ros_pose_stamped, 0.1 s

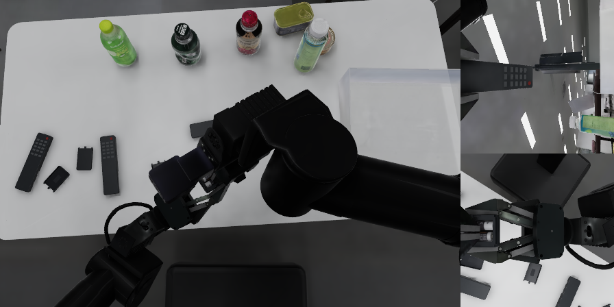R 392 34 247, -16 22 -96, 82 57 -1, 3. L 386 39 218, 54 -77 33, 82 57 0, 38. Camera 304 1 853, 20 2 -98, 1 -100 -2
right_pose: {position: {x: 0.3918, y: 0.0342, z: 0.2470}, orientation: {x: -0.458, y: -0.878, z: -0.061, w: 0.125}}
right_gripper: {position: 0.0026}
left_pose: {position: {x: 0.3863, y: 0.0390, z: 0.2175}, orientation: {x: 0.269, y: 0.511, z: -0.378, w: 0.724}}
left_gripper: {position: 0.0377}

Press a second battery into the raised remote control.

right_pose: {position: {x: 0.4013, y: 0.0194, z: 0.2610}, orientation: {x: -0.457, y: -0.879, z: -0.064, w: 0.121}}
right_gripper: {position: 0.0310}
left_pose: {position: {x: 0.3864, y: 0.0392, z: 0.2167}, orientation: {x: 0.268, y: 0.512, z: -0.378, w: 0.723}}
left_gripper: {position: 0.0222}
